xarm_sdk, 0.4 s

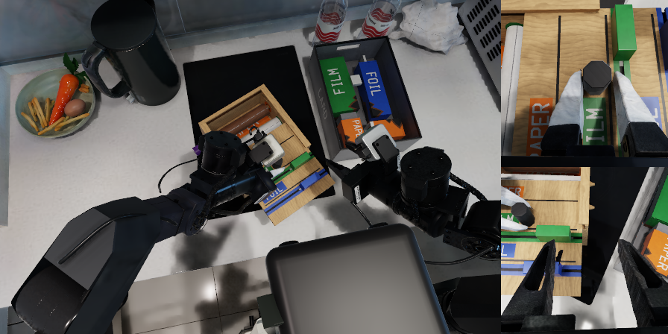R 304 -173 187, 76 31 -57, 37 -93 -1, 44. L 345 -59 113, 27 -74 -61, -94 -34 -1, 20. Camera 162 40 743, 29 -7 -96, -24 -97 0
right.set_servo_cartesian([303.7, -173.4, 187.0, -179.5, -55.3, 21.4])
right.set_gripper_position(366)
left.set_servo_cartesian([345.0, -59.0, 113.5, -179.2, -52.3, -71.0])
left.set_gripper_position(165)

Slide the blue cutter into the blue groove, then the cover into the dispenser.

right.set_servo_cartesian([303.8, -173.6, 187.0, -179.5, -55.3, 21.3])
right.set_gripper_position(356)
left.set_servo_cartesian([358.0, -54.3, 112.8, -179.6, -52.4, -70.9])
left.set_gripper_position(0)
